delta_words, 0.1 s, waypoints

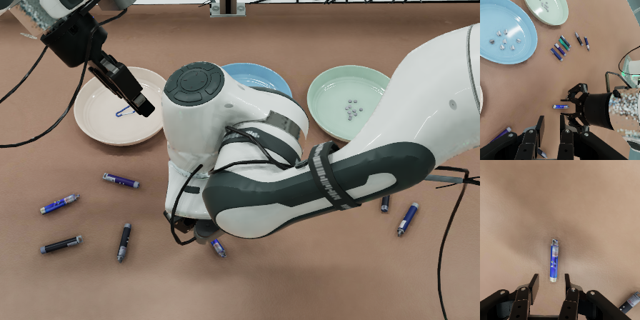R -49 804 411, 0 100 0, -82 0 -57, 39. L -147 641 525, 58 77 -26, 47 -58 -67, 25. Camera 854, 1 83 55, 100 -1 0

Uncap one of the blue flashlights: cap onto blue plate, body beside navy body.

R right 6 down 22 near 11 ccw 1 tipleft 1 open 1 L right 1 near 1 tipnear 1 ccw 1 open 1
